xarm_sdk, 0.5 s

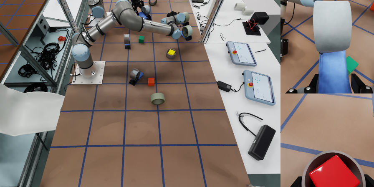R 708 190 26, -18 64 -75, 96 26 0, 88. L 434 142 206, 40 -56 -72, -79 -62 4, 54. Camera 430 -1154 989, -1 50 -86, 100 0 -1
right.set_servo_cartesian([708.2, 190.1, 25.5, -179.7, -41.7, 105.1])
right.set_gripper_position(850)
left.set_servo_cartesian([433.8, 142.2, 206.4, 176.5, -43.7, -49.5])
left.set_gripper_position(517)

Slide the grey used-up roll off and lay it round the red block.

right.set_servo_cartesian([708.7, 189.9, 51.7, -179.6, -41.7, 105.0])
left.set_servo_cartesian([433.9, 142.3, 206.4, 176.5, -43.7, -49.4])
left.set_gripper_position(130)
